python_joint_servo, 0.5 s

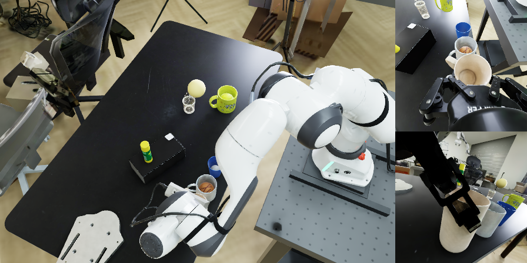R joints 47 50 11 -85 -27 97 -18, 378 403 81, -4 -65 -76, -100 5 1, 81. Camera 203 752 1156, 24 -50 -83, -90 -44 0
arm.servo_j([0.817, 0.879, 0.194, -1.477, -0.469, 1.686, -0.308])
arm.gripper.move(0.081)

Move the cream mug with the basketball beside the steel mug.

arm.servo_j([0.820, 0.886, 0.192, -1.465, -0.470, 1.679, -0.307])
arm.gripper.move(0.045)
